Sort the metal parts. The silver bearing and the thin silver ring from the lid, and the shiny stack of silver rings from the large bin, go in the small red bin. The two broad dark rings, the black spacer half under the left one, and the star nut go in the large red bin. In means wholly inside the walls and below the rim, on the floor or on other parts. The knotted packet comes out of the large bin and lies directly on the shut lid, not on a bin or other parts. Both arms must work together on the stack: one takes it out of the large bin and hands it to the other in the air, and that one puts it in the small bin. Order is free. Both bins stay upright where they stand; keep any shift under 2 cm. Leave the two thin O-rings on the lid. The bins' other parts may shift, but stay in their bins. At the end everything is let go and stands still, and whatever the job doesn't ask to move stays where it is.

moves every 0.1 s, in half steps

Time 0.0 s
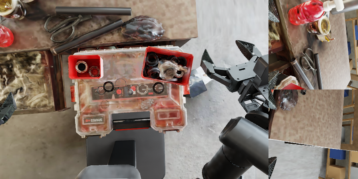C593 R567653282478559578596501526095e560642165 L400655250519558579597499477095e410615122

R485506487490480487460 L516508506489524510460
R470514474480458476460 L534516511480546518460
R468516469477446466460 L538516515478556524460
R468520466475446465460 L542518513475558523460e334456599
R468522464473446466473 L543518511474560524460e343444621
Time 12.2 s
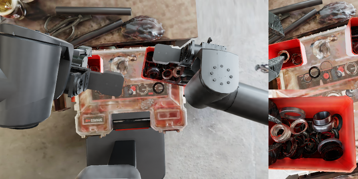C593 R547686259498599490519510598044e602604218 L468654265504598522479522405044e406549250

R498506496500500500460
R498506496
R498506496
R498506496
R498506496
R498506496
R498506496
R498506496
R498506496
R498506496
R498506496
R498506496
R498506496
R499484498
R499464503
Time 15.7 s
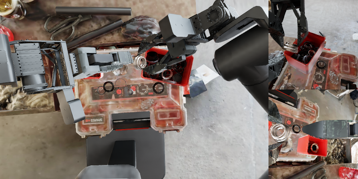C593 R508652265434570473474512596044e599611214 L500642265571570509432571480044e384551239

L530528503498502501500
L540538501
L541540503
L534536502
L527530501
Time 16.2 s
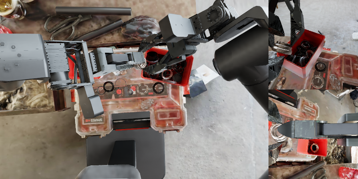C593 R508652265434570473474512596044e599611214 L509651266570571508432570480044e393555246

L516516501500498500460
L506506499500500500460
L502498499500500500464
L503498496499500498474
L503498496499500498474
L501498497499500498474
L502498499
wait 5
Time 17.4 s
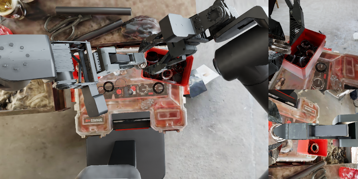C593 R508652265434570473474513596044e600611214 L510652266570571509432570479026e394557247

R498500501500500500514
R501498502500500500514
R520482506500500500512 L480478496
R542466509500500500506 L456462496501500502476
R555486494518478487466 L417474502502502514476
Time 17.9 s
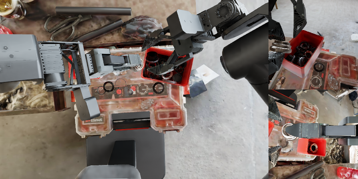C593 R513648265435571473471510595053e601609213 L505648264570571507431570480024e390554244

R552514471533454476464 L390498501502506528476
R544528453535446472472 L379524506502508537490
R541532452537446471489 L378540509502510541490
R540534450537444471500 L376550510503510543490
R538534449536444469500e522460490 L377550512504510545490e495488489
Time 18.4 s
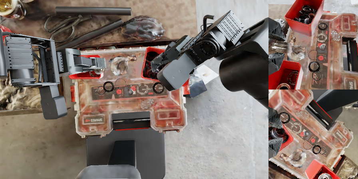C593 R523656255468592478430492571022e606602211 L475656263542591501410542488024e384546237

R540534450536444469500e521460488 L391556508502508541490e501500502
R541532452537444471500 L408562506501506535490
R537540456537444471500 L453578503499504521490
R532546456535444470500 L495590503499500507490
R523572460518468482500 L507582501
